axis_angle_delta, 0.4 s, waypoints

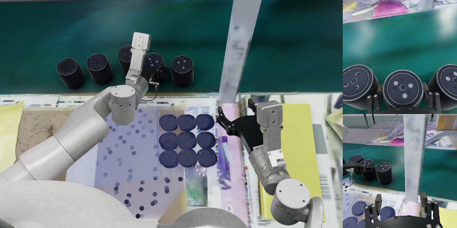R 359 -316 179, 93 28 -24, 29 -96 -2, 71. L 577 -89 66, 84 -18 -50, -21 -98 0, 70. Camera -4 -201 853, 46 6 -89, 2 -100 -5

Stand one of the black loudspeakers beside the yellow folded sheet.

left position: 0.0 0.0 1.2; rotation: 0.63 0.65 -0.42 0.1; gripper: 5.0
